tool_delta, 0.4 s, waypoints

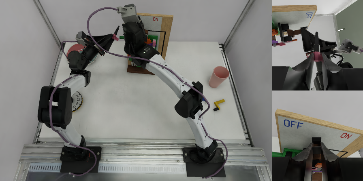R 12 578 680, 13 3 99, 94 -31 -11, 17. L -120 593 616, 62 -34 71, -30 -94 -18, 16. Camera 962, -1 87 50, 100 1 0

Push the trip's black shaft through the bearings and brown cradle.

R492491501501499497483 L500500500500500500484
